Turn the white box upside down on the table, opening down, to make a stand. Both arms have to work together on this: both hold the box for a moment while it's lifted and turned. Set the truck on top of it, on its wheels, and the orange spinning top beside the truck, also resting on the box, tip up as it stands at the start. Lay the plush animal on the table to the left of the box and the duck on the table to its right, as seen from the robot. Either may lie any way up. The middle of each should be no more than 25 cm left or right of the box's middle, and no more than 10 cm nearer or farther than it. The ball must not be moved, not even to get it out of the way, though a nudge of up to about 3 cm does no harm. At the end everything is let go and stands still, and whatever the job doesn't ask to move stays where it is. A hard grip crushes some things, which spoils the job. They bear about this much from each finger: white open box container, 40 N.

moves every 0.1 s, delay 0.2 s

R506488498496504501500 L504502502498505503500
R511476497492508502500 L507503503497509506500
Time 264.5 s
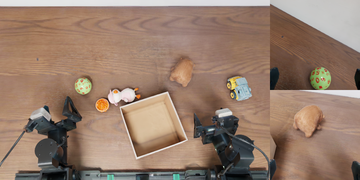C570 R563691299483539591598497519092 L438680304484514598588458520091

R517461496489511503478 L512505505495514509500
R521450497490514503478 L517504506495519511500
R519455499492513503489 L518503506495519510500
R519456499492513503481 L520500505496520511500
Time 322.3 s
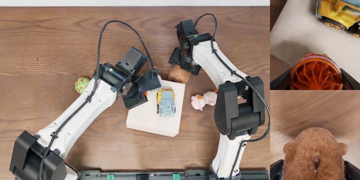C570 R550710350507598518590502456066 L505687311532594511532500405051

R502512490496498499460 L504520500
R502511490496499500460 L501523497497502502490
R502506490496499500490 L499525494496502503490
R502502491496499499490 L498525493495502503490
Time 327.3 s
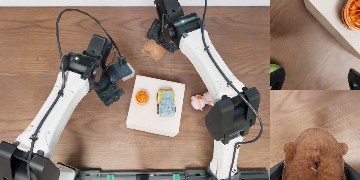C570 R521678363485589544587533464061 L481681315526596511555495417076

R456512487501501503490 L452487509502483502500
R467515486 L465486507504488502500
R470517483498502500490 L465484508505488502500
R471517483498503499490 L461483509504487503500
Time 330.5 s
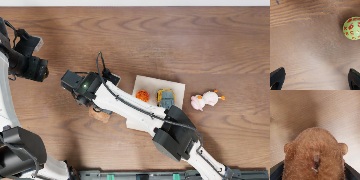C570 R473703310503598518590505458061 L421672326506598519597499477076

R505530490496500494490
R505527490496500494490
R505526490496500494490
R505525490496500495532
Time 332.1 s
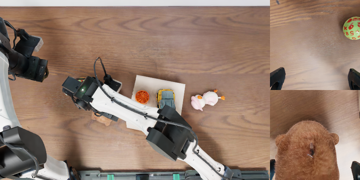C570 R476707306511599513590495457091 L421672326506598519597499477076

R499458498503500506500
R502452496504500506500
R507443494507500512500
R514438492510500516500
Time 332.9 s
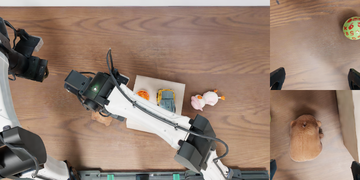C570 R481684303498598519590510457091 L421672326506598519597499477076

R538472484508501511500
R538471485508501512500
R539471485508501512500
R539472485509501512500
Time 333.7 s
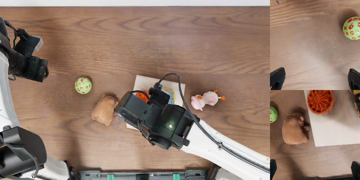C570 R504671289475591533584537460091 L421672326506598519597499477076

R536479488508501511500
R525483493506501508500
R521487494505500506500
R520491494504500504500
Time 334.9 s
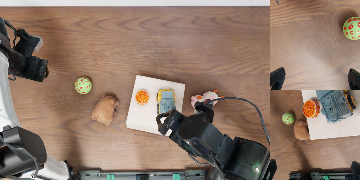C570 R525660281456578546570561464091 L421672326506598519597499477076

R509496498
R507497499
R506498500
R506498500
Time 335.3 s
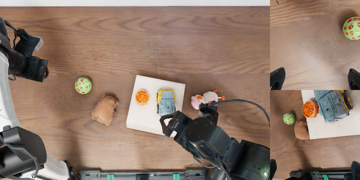C570 R526659280456577546570562464091 L421672326506598519597499477076

R505497500
R505497499
R504497499
R503498500
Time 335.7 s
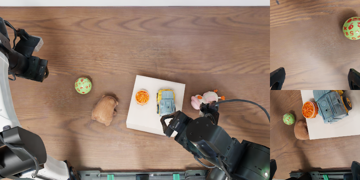C570 R527659280456577547570562464091 L421672326506598519597499477076

hold
hold
hold
hold
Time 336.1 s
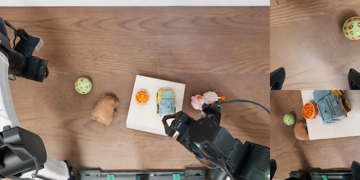C570 R528658280456576547570562465091 L421672326506598519597499477076

hold
hold
hold
hold
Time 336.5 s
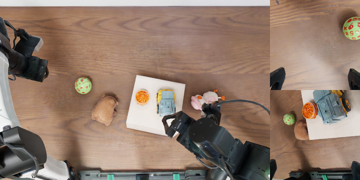C570 R528658280456576547570562465091 L421672326506598519597499477076

hold
hold
hold
hold
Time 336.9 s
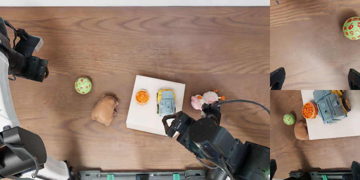C570 R528658280456576547570562465091 L421672326506598519597499477076

hold
hold
hold
hold
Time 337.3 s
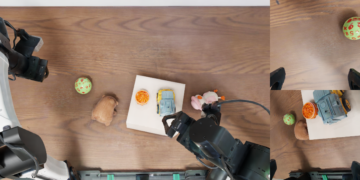C570 R528658280456576547570562465091 L421672326506598519597499477076

done
